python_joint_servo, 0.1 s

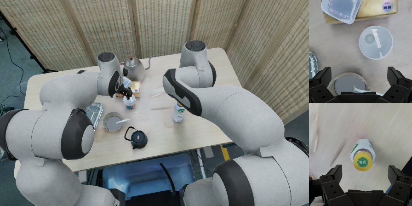R joints 9 -15 -1 -140 0 125 17, 444 -187 270, 0 0 -100, -81 -59 0, 70. L joints -9 10 -2 -130 0 140 -43, 521 145 151, -1 -1 -100, -24 -97 1, 85. Camera -41 -26 1096, 48 -2 -88, -6 -100 -1
right.servo_j([0.152, -0.255, -0.010, -2.443, -0.002, 2.184, 0.296])
right.gripper.move(0.070)
left.servo_j([-0.152, 0.174, -0.043, -2.277, 0.001, 2.447, -0.742])
left.gripper.move(0.085)

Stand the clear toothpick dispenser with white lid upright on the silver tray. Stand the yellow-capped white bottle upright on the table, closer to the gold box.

left.servo_j([-0.167, 0.196, -0.049, -2.244, 0.010, 2.436, -0.774])
